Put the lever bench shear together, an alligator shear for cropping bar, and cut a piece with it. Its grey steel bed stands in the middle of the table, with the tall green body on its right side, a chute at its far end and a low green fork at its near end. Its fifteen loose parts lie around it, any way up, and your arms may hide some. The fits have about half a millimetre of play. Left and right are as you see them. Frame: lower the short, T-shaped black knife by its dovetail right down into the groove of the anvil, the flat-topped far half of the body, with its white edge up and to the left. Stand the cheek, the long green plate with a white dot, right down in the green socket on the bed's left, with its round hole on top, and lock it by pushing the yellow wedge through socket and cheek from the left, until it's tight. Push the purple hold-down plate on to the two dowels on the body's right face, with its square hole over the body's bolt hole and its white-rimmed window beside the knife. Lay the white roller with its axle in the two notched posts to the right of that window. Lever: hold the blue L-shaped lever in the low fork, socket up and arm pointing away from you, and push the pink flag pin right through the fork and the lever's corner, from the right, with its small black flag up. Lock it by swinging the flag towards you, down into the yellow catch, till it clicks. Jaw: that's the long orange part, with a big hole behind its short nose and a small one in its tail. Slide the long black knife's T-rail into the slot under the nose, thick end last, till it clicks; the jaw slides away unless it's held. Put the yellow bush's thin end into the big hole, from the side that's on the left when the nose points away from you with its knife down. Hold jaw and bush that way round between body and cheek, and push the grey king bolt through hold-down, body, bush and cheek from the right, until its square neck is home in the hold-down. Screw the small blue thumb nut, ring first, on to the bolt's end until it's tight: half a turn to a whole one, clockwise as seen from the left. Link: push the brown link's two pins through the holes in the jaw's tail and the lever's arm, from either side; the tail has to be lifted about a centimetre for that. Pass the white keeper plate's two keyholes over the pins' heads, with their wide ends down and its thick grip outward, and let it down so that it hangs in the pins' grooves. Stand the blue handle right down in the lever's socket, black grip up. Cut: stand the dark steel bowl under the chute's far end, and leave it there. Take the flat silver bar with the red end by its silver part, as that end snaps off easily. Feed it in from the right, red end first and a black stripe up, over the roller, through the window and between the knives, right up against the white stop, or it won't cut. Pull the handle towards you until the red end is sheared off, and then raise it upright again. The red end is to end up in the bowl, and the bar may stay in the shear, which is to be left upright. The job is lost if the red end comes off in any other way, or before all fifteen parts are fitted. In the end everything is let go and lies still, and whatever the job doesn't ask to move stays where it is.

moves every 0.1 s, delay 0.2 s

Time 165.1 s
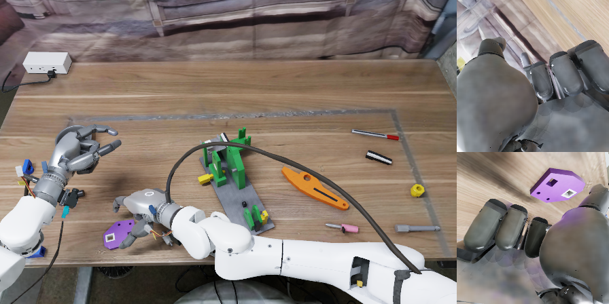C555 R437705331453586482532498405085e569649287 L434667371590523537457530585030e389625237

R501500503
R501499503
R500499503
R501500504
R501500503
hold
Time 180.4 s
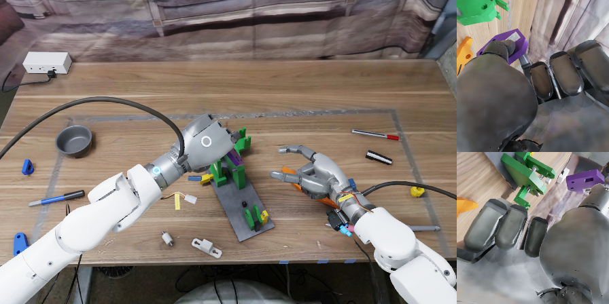C555 R531670354405525518473461412085e611649226 L498659363505574568558443558009e399638252

R529519507507501500500 L506497521491502506494
R528521507507501500500 L506497522492502506494
R529521509509500500500 L508502522490502506494
R526522508507501500500 L507501521491501506494
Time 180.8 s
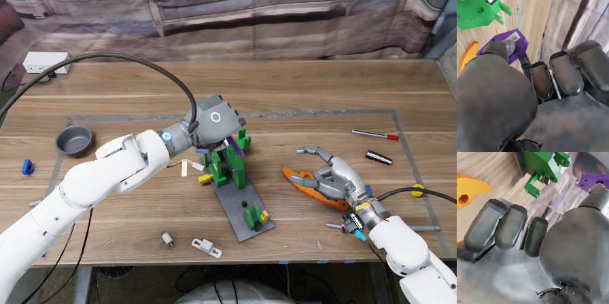C555 R540676356405523521473471408085e610649225 L500659370501582557563455563009e403637264

R515513506503501500500 L508504524489502507494
R504503503 L510509527486503508494
R500499502 L509511532486503509494
L508511529487502508494
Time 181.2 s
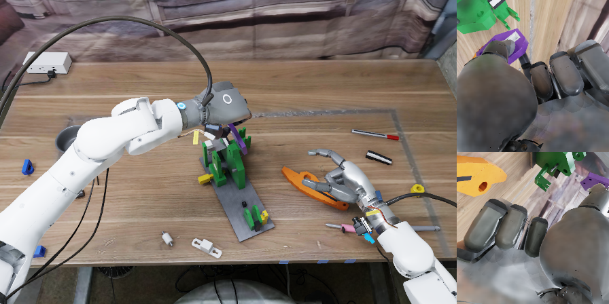C555 R549683359405520523473480406085e607652229 L503663378494591540569475568009e411632281

L505508521491501506494
L503509514495501504494
L502512510496501502494
L502512507496501502494
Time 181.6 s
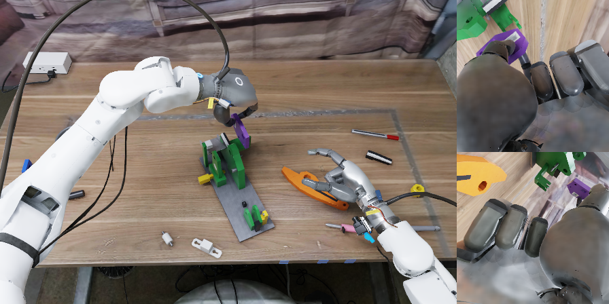C555 R549682359405520523473480406085e607652229 L506668387487596525573492568009e423624296

L502510506497500502494
L502506506
L501506505498500501494
L501505504
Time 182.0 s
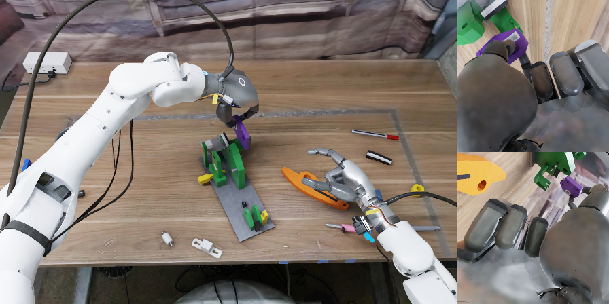C555 R549682360405520523473480406085e607652229 L506673390485597520573498568009e428622300

L502504504498501501494
L502505504
L501503504
hold
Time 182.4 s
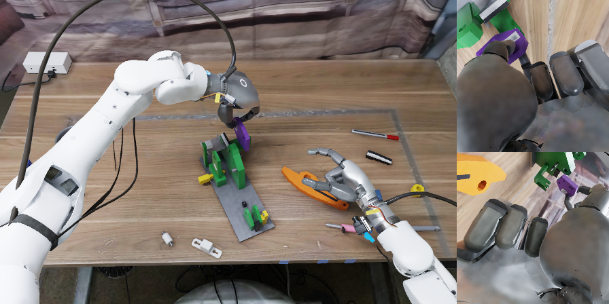C555 R549682360405520523473480406085e607652229 L507676391483597518574500567009e431620302

hold
L501498500
L501498500
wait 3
L500501501500501499494
L501504502500502497494
L500510502
